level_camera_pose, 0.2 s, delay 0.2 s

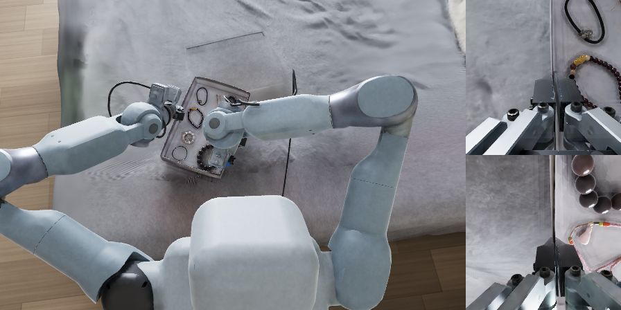R 8 1050 433, 9 95 29, -95 -1 32, 2. L -162 1045 547, 19 81 55, 95 0 -32, 3. Camera 1107, 1 94 35, 100 -1 0
R502762358509595529405499532002 L459761387519581555595500468003

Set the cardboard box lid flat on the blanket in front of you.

R502765358509595529405499532000 L460763387519581556595500468000
